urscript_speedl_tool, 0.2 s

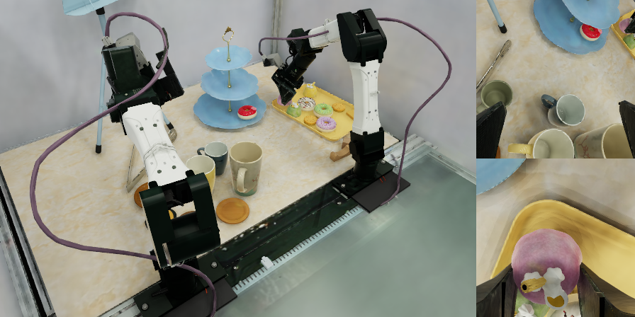R 172 752 1185, -47 87 18, 41 3 91, 44. L -181 477 774, 8 29 95, 91 -40 5, 89. Camera 797, 0 66 75, 100 0 0

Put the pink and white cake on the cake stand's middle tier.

speedl(in_tool([0.001, -0.002, 0.002, 0.02, 0.01, 0.01]), a=5) # right
rq_move(148) # right
speedl(in_tool([0.000, 0.000, 0.000, 0.00, 0.00, 0.00]), a=5) # left
rq_move(1) # left
